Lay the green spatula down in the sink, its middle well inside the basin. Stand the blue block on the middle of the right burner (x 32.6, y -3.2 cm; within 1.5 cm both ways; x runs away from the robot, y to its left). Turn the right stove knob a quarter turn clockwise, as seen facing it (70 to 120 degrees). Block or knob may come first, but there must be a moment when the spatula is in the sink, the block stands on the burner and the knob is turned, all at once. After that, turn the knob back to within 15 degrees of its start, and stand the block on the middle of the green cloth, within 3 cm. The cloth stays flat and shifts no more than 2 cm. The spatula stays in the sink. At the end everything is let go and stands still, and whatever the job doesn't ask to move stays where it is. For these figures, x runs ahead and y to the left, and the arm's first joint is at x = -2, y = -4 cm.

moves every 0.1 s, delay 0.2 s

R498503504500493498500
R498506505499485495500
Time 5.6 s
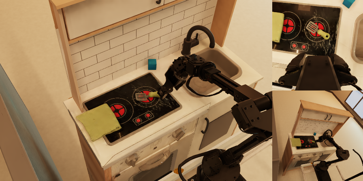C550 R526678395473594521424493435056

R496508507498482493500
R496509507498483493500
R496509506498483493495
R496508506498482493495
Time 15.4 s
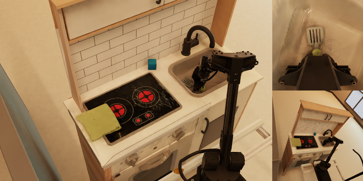C550 R562717433500596528440523423023

R501502498
R501502498
R500501497
R500502498
R500502498
R501501498
R500502498
R500502499
R501502498
R500501497
R500501497
hold
R500502499
R501501499
R501501499
R500501499
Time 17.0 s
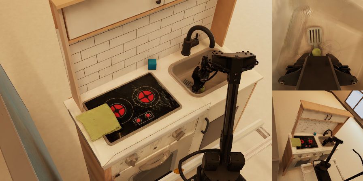C550 R561716433499596529439523424038

R500501498
R501502498
R500501499
R496482496
R493464493
R487451495
R483447496
R478460498501504503500
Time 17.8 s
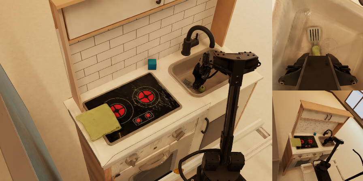C550 R561709432500596528438522424038

R475472502502509505500
R471481506503513506500
R468485506503515507500
R464489507503515507505
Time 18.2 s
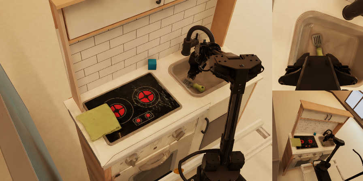C550 R554696431498596528429519432038

R464491508503515507505
R463492508503514507500
R464494507502514507500
R477498503501508504500
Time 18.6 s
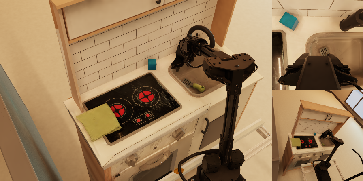C550 R542692435495594534414514451042

R480500501500506502500
R480498503500510504500
R478498503500508504500
R484501501500505502500
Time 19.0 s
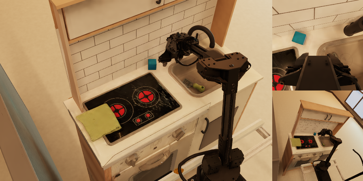C550 R532689438494592539405507469042

R487501500500504501504
R489500500499504501505
R489500500499504502500
R491501500499504501500
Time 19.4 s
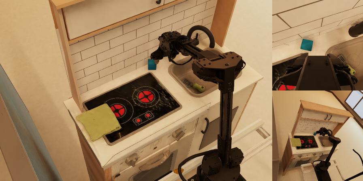C550 R526688439494591541403504477043

R491501500500503501500
R491500500500503501500
R491500500500503501500
R494501499
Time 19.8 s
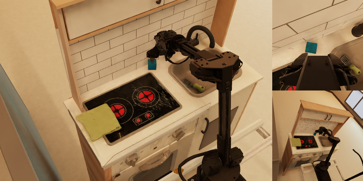C550 R523687440493591541401500483046

R496502498
R498502499
R498502499
R499502498
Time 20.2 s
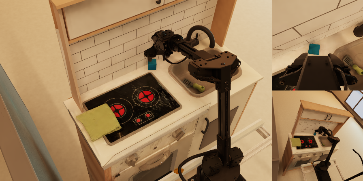C550 R521687440493590542401499485046

R499502498
R499501498
R499501498
R499501498
R499502498
R499502498
R499501498
R499502498
R499502498
R495513498
R491525498
R491529499
R492528501
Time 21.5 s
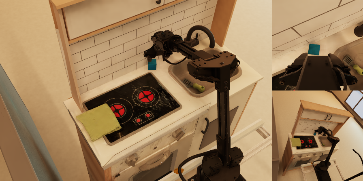C550 R520689441493590542401500485046

R495524503
R497522504
R498513502499500500460
R498505501500500500460
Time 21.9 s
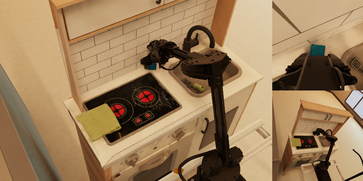C550 R518699442494591541401500485046

R498501500500500500467
R499501499500500500469
R498501499500500500469
R499501500500500500469
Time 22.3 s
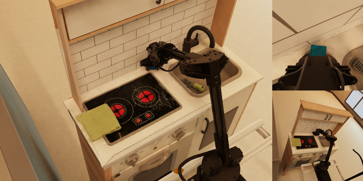C550 R518701442494591540401500485032

R498490497
R497479495
R498478494
R496478495
R497485497
R497493498
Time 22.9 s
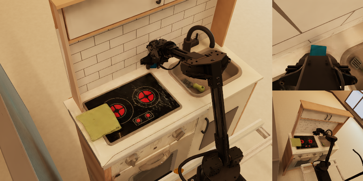C550 R518698441495592540401501485031

R498495498
R498496498
R498496499
R498496498
R498496498
R498496498
R498496498
R498496498
R498496499
R498497498
R498496498
R496496483500497500490
R494496469500494500490
R493497470500493500490
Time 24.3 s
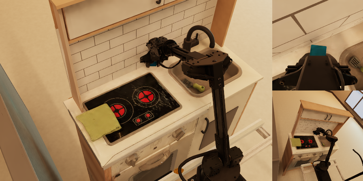C550 R518696441494591540401501485031

R492497469501492500490
R494497465501491500490
R494496463500491500490
R492496463501491500490
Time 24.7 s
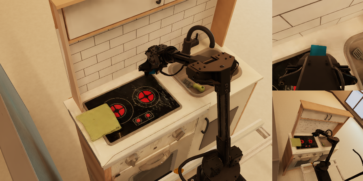C550 R516695429491592539403500477031

R493497464501492501490
R493497467500493501490
R495497477501495500490
R496503483501495500490
